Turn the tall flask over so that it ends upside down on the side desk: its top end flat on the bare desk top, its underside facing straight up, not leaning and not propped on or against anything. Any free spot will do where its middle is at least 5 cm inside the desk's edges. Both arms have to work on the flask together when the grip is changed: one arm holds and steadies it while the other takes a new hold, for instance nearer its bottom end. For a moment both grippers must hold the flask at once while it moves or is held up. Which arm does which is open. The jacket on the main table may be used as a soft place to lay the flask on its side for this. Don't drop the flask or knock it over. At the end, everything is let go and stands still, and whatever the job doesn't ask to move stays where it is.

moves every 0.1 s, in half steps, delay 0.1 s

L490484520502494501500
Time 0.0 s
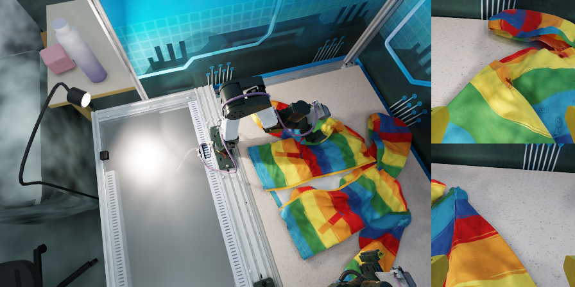C569 R641712224590535527531493405093 L605711354594533510516487402093

L480470540504486499500
L460446568508476500500
L443428590511470499500
L433436589512468501500
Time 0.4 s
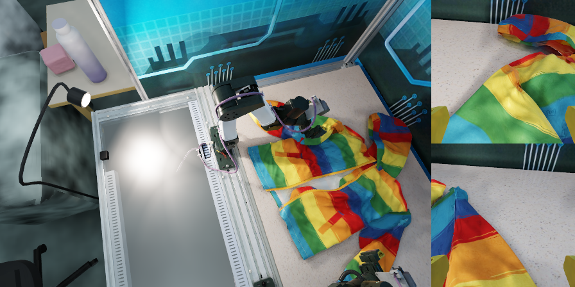C569 R641712224590535527531493405093 L602706359593532516521487403093

L433456581512468508500
L435476567509472511500
L432482564509472513500
L428478565509470511500
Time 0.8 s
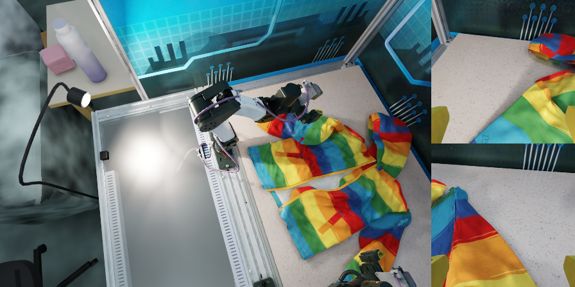C569 R641712224590535527531493405093 L593696371590529532536491407093

L426476562510470509500
L423478559508470508500
L421482559507468510500
L418482556506468510500
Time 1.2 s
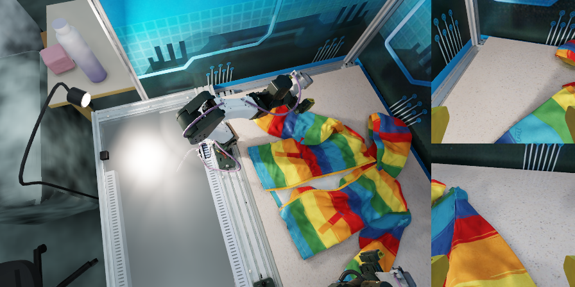C569 R641712224590535527531493405093 L582691381584529546549494413093

L415486551506468510500
L413484550504468509500
L414486546504468507500
L411488543504466507500
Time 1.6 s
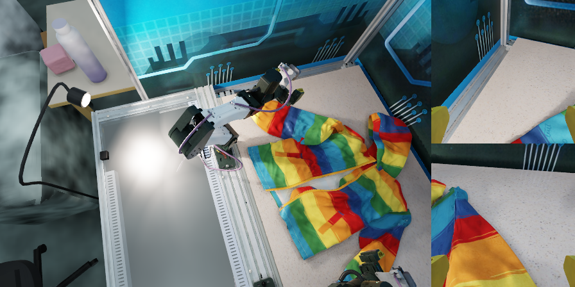C569 R641712224590535527531493405093 L570688389575529559563496422093

L410486539502466507500
L409488536502466507500
L406490532502464507500
L405490527502464507500
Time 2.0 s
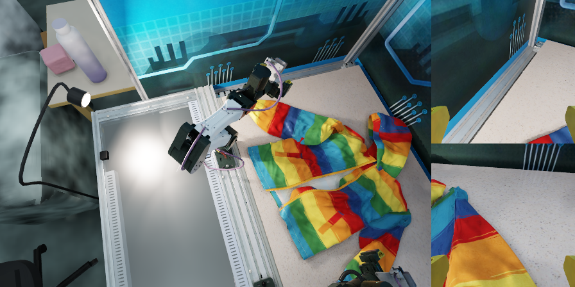C569 R641712224590535527531493405093 L556685395564529571575497434093

L404490525503464505500
L400494522501462504500
L401496518500462506500
L409498512498466506500
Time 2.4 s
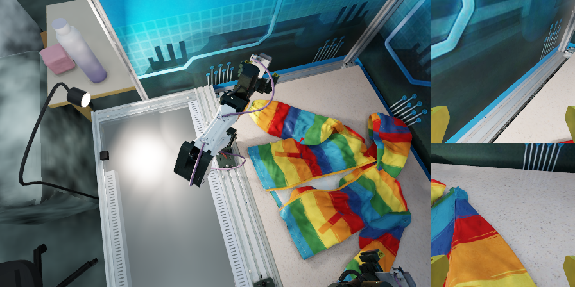C569 R641712224590535527531493405093 L541683400549528583587497450093

L408500509498464506500
L405498506498462506500
L416496503501466504500
L413496505501464504500
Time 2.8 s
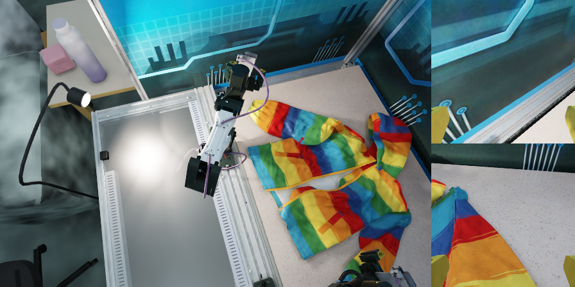C569 R641712224590535527531493405093 L527683402531529590595497468093

L409494505501462504500
L418496504501466504500
L416496501501464504500
L415492499503464505500
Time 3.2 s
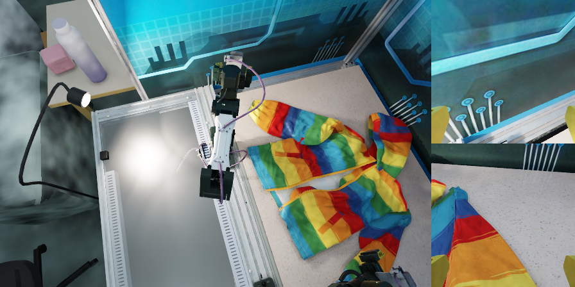C569 R641712224590535527531493405093 L514683403513529595599497487093

L421492499503466505500
L418490496503464505500
L415488492505464505500
L419486492505466505500
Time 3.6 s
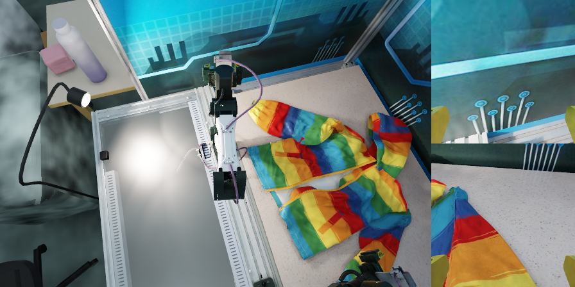C569 R641712224590535527531493405093 L502683403496529596600497505093

L417484485505464505500
L418480481507464506500
L424480483507466506500
L424476476508466508500
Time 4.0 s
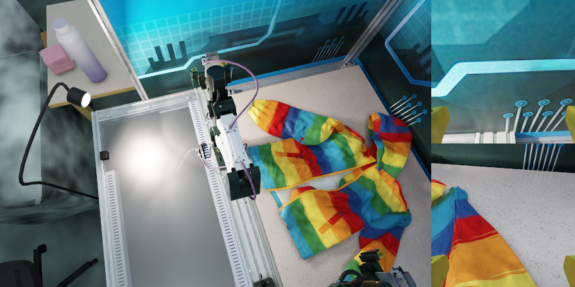C569 R641712224590535527531493405093 L488683401477529593597497525093

L420472473510464509500
L425470472510466509500
L424466468511464512500
L423462464511464512500
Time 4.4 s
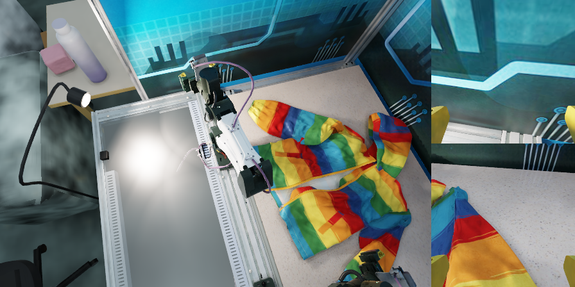C569 R641712224590535527531493405093 L477683397461529587591497542093

L429460465513466514500
L426456460514464516500
L425452458514464516500
L429456457514466516500
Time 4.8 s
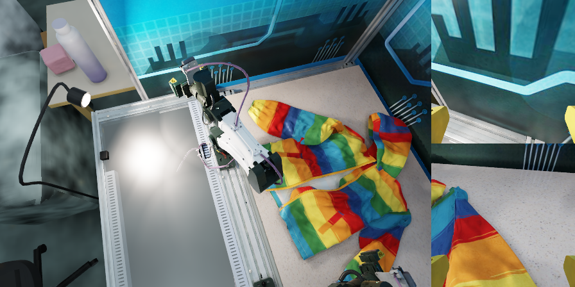C569 R641712224590535527531493405093 L466681391445527579582497558093

L430456455514466518500
L430458453514466518500
L435462457512468518500
L435464452511468520500
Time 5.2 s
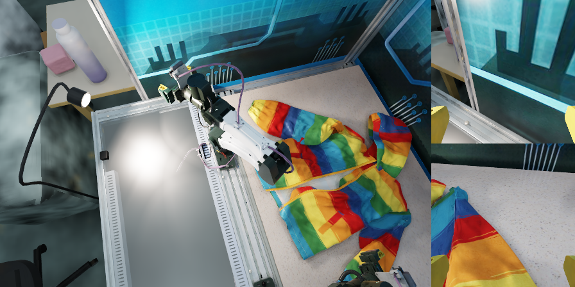C569 R641712224590535527531493405093 L455678383429521568569497573093

L434462448510466522500
L436460447510468522500
L439456443510468524500
L444454441509470526500
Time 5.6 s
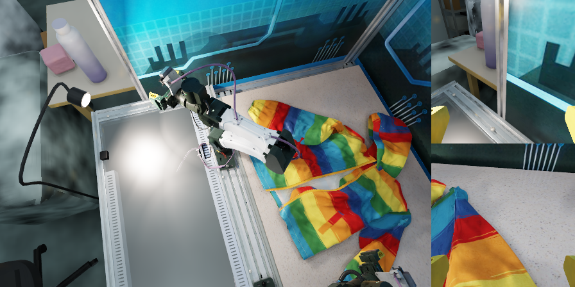C569 R641712224590535527531493405093 L445677375418515555555497583093

L449456444509472526500
L465460461506480523500
L473460470504486522500
L480462469504486522500
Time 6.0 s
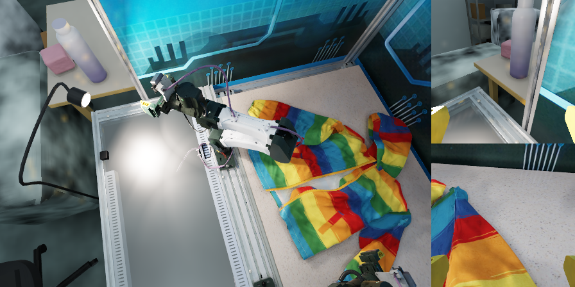C569 R641712224590535527531493405093 L438674367410509543543498590093

L478466467505486520500
L483470472503488518500
L486470477502492515500
L489470480502492515500
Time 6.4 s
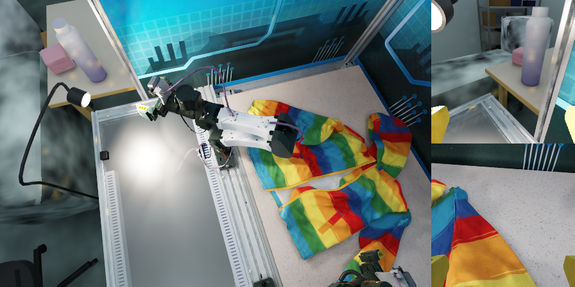C569 R641712224590535527531493405093 L435673362407504536536498593093

L490472483502492515500
L492474485500494515500
L492478485501494513500
L494478486501494513500
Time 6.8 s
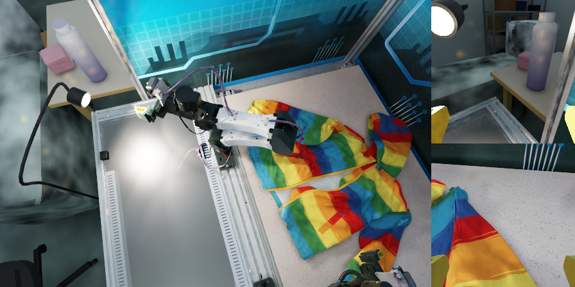C569 R641712224590535527531493405093 L433671360406502533533498594093

L495480488501496513500
L496480491499498510500
L498480493499498510500
L499480498499500510500
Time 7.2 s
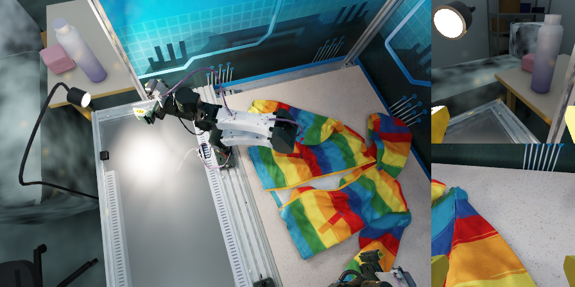C569 R641712224590535527531493405093 L432671358405501531531498595093

L500480500499500510500
L500480500499500510500
L500482500499500510500
L500482500499500510500
L500482500500500508500
L500484500500500508500
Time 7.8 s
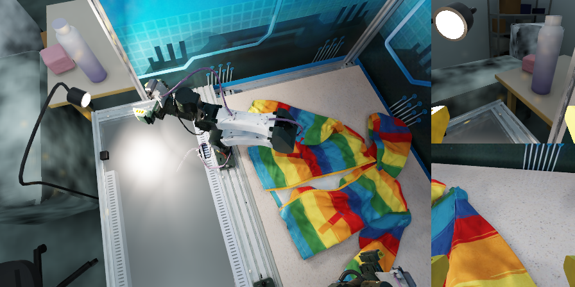C569 R641712224590535527531493405093 L432671358405500530530498595093

L500484500500500508500
L500482500500500508500
L500484500500500508500
L500484500500500508500
L500484500500500508500
L500484500500500508500
L482500505500504508500
L463520512498506508500
L445540520499510504500
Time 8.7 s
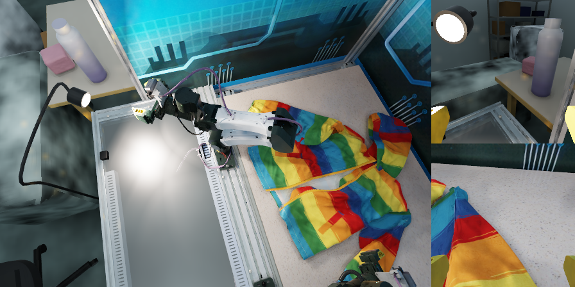C569 R641712224590535527531493405093 L431671359405499531531498595093

L440538527500512506500
L442516527502514515500
L442500529503516519500
L438488528506516524500
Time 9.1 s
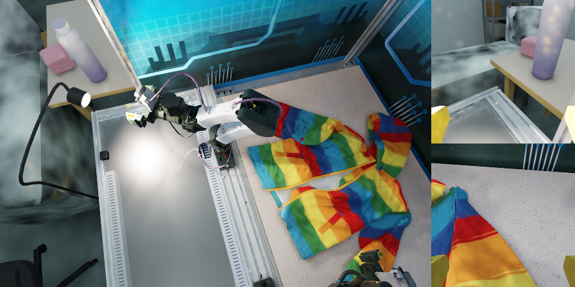C569 R641712224590535527531493405093 L420687362407509535534497594093

L435484531506516524500
L428472536505518526500
L421456538506518529500
L421456538505518526500
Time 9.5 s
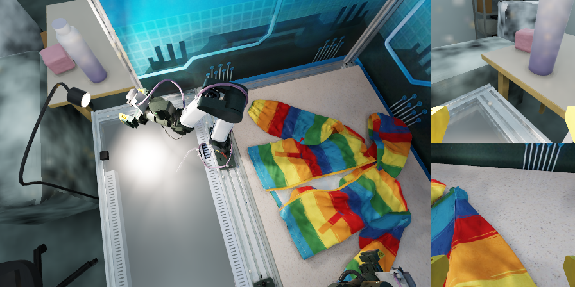C569 R641712224590535527531493405093 L410695367409510541541496591093

L422464540504520522500
L421472544503522518500
L423480545503522513500
L426482550501524511500
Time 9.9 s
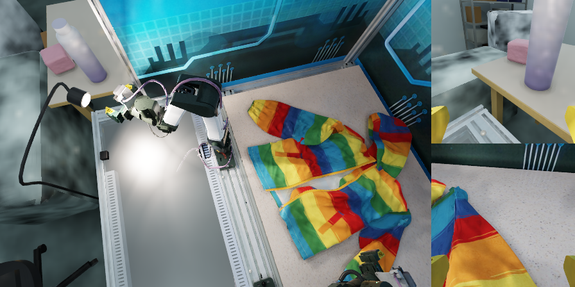C569 R641712224590535527531493405093 L398695373413504548548497587093

L428482555500526508500
L430484557500528506500
L434492564499530502500
L440508572497532497500
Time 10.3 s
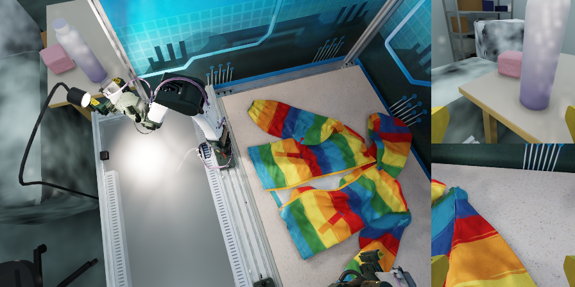C569 R641712224590535527531493405093 L385691380418498558558499582093

L443516575496530493500
L450520581494532490500
L457522587494534490500
L461522585494532490500
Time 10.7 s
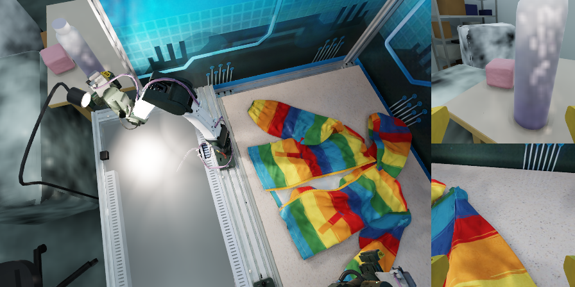C569 R641712224590535527531493405093 L375690389426496567567500574093

L473526565495526488500
L482528557495522488500
L486526550494520490500
L484522549494518490500
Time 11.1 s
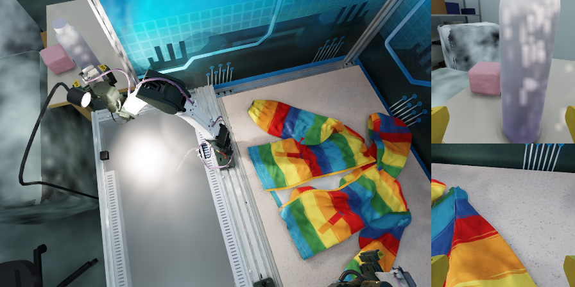C569 R641712224590535527531493405093 L370690398434497575575500566093

L486522544494516490500
L489522538496514491500
L492524535496514493500
L493524533496512493500
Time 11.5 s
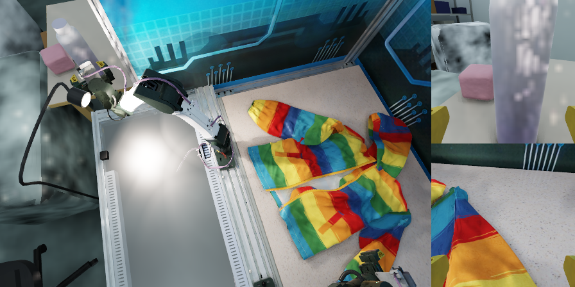C569 R641712224590535527531493405093 L368690403438498578578500562093

L493522533496512493500
L493518531496512493500
L494518527496510493500
L495520524496508493500
